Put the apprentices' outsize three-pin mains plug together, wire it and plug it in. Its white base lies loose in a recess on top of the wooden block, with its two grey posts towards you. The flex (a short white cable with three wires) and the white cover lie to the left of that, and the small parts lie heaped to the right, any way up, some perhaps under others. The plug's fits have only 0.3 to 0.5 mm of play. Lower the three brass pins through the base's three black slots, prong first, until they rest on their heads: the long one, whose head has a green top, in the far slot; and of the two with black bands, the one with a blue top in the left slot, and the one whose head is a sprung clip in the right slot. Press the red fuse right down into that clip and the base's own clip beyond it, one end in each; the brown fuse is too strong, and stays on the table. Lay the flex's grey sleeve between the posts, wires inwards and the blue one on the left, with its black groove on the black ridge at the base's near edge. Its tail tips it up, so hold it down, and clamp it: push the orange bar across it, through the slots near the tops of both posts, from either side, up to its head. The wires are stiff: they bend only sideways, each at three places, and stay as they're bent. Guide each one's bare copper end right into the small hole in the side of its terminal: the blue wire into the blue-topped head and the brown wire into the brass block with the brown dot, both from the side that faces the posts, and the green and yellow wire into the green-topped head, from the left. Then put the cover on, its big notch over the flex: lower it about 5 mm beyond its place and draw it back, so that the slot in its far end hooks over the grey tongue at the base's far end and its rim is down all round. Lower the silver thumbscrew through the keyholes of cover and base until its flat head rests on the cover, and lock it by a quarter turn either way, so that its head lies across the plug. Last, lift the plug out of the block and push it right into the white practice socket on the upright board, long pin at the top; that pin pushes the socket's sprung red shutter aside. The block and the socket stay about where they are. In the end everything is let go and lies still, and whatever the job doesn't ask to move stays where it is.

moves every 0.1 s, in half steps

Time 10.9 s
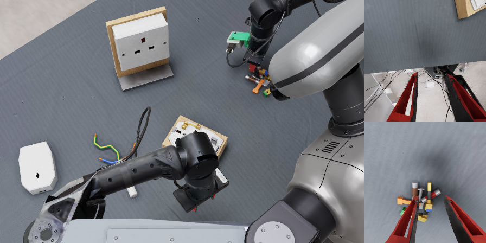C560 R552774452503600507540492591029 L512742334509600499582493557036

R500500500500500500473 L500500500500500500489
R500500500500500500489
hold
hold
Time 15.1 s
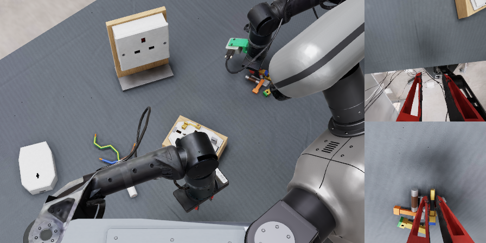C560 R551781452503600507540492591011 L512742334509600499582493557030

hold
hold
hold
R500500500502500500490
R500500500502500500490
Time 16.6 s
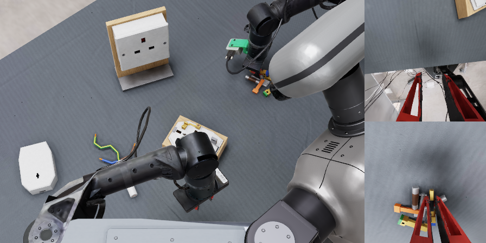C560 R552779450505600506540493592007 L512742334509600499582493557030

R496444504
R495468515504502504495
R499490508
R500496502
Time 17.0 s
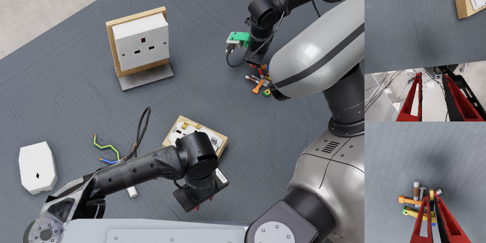C560 R552774451504600507540492591007 L512742334509600499582493557030

R500496502
R500496502
R500496502
R500498504
hold
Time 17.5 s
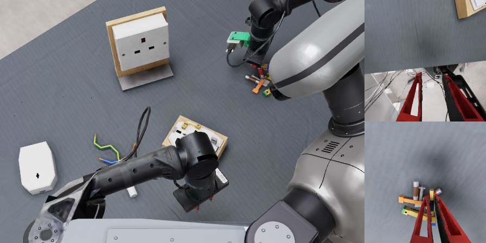C560 R552773451504600507540492591007 L512742334509600499582493557030

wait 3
L501500508502502500500
L501498528506510499500
L500496560512518499500
L503494592520526498500
L505490616526532497500
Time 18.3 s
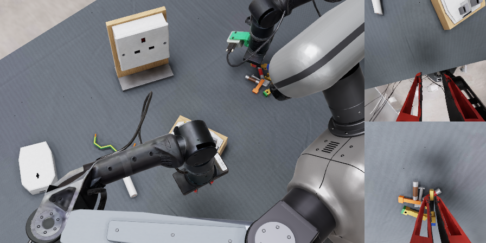C560 R552773452503600507541492591007 L512742347511599508589487543030

L507484632530538499500
L506478642533542505500
L509472648533544507500
L513468649535546509500
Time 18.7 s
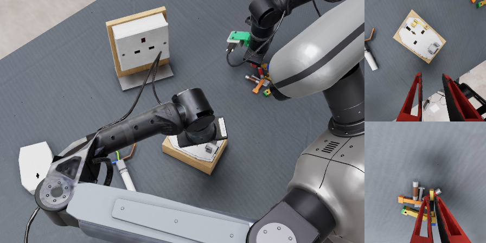C560 R552773452503600507541492591007 L513738375514596526598483509030

L514464643535544511500
L515464631531540513500
L516464617530536515500
L516466597525530514500
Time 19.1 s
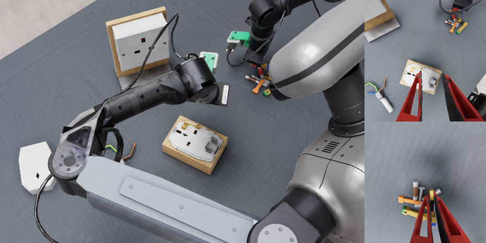C560 R552773452503600507541492591007 L515731399515589542598494479030

L513474573519522510500
L507482546511512507500
L504492520504506504500
L503496508
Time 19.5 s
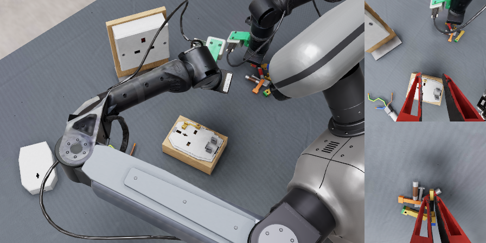C560 R552773452503600507541492591007 L516728407515587547596499471030

L500498504
L500498504
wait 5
R497500494496502500495
R494500479488512501495
R486500455478524502495
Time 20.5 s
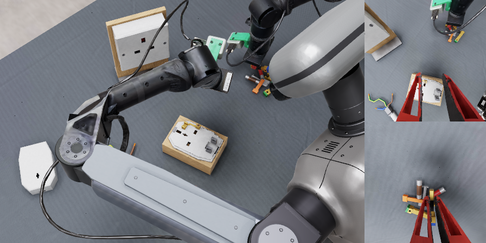C560 R551773449503600501546497589007 L516728407515587547595500470030

R474496438468536501495
R464490419460544500495
R453480406453552497495
R444468401449560493495
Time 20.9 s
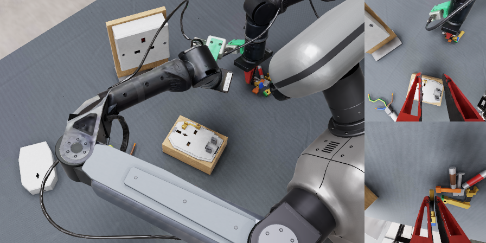C560 R545771432500596471574519564007 L516728407515587547595500470030

R434456402444564487495
R428444407442564484495
R421436415444566479495
R420430426445562477495
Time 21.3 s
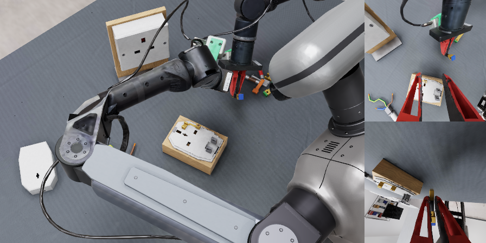C560 R531760415490578438597522512007 L516728407515587547595500470030

R422428439447556477495
R427432453453550476495
R437442468462540478495
R451456477470528483495
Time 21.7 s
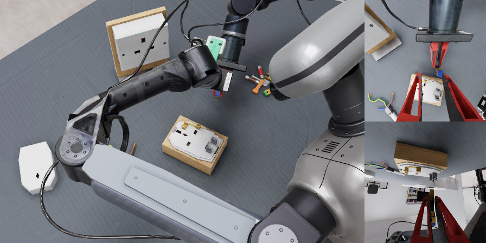C560 R519747407477559422597504475007 L516728407515587547595500470030

R469472487481518492495
R485488493492506497495
R494496497
R496498496
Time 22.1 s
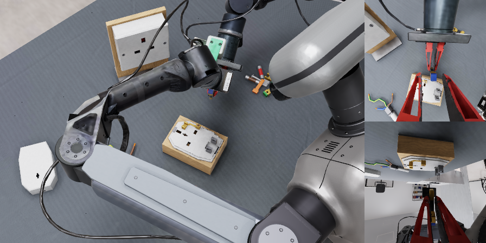C560 R516745406474555421595500470007 L516728407515587547595500470030

R497496494
R498496496
R498498496
hold
hold
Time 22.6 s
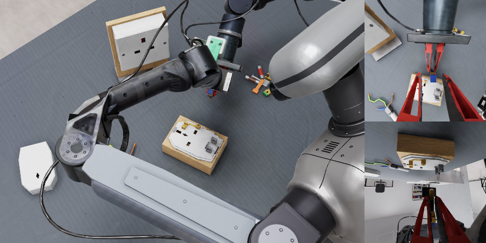C560 R516745406475555420595500470007 L516728407515587547595500470030

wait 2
L499518494
L501548486502498498500
L504562478502496498500
L502542478
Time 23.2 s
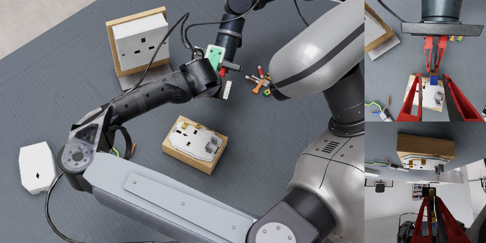C560 R516745406475555420595500470007 L517735406515586549596500471030

L499514488
L496500496
L498500496
L498500496
L498500496
L498502496
L498502496
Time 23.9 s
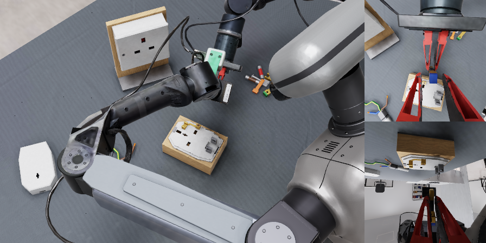C560 R516745406475555420595500470007 L517736405515586549596500471030

hold
hold
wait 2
L500500500500500500470
L500500500500500500470
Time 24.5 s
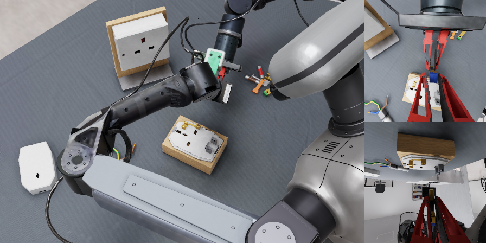C560 R516745406475555420595500470007 L517736405515586549596500472015

L500500500500500500483
L500500500500500500488
L498500500500500500488
L498500500500500500488
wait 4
R502500500500500500537
R502500500500500500537
